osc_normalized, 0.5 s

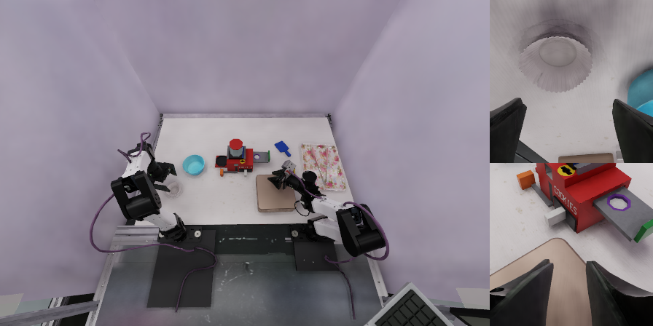R 256 -127 115, 58 80 -16, 81 -59 -1, 31. L 237 381 79, 0 0 -100, 98 -19 0, 86. Camera -164 14 945, 51 -1 -86, 0 -100 1

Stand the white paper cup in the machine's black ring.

[0.000, 0.000, 0.000, 0.000, 0.000, 0.000, 0.30, -0.057, -0.012, -0.057, 0.025, 0.016, 0.001, -1.00]
